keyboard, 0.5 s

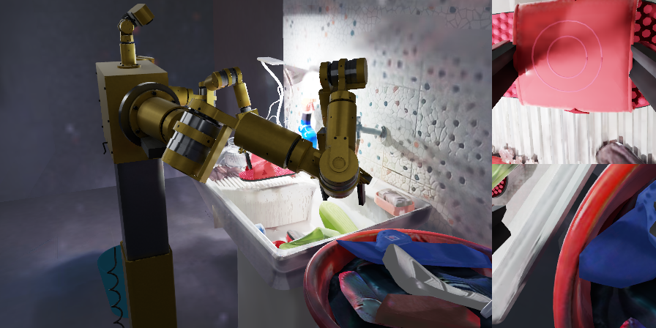R 273 524 1119, 22 97 13, 84 -11 -53, 91. L 57 623 1692, 25 95 -16, -92 19 -34, 73. Camera 881, 0 34 94, 100 0 0

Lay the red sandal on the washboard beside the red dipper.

L> a9 f40 w27 x40
